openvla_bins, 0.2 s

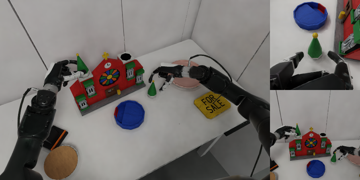R 101 -22 929, -54 79 29, -66 -61 45, 58, tips -11 111 179, -9 191 179, -9 118 108, -35 125 113, -59 129 105. L -214 -89 759, 84 -23 50, -49 -72 49, 36, tips 8 120 181, 8 179 179, 12 122 112, 39 125 116, 64 129 106. Camera 789, 0 -60 -80

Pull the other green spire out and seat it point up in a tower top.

128 128 128 128 128 128 143 128 128 128 128 128 128 128 128 128 128 128 128 128 128 128 128 130 130 128 128 128 40 128 128 128 128 128 128 128 128 128 128 128 128 128 128 128
